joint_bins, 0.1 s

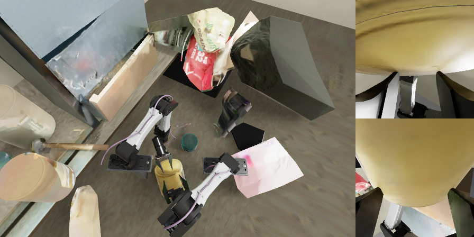R joints 135 163 68 -22 49 -56, -48 29 203, 75 32 -58, -40 92 -1, 87. L joints -30 175 65 -34 48 -28, 13 63 205, -84 -37 -40, 40 -92 1, 49. Camera -189 -18 1234, 46 3 -89, 4 -100 -1

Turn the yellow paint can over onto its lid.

128 128 128 128 128 128 255 129 128 129 124 128 129 144
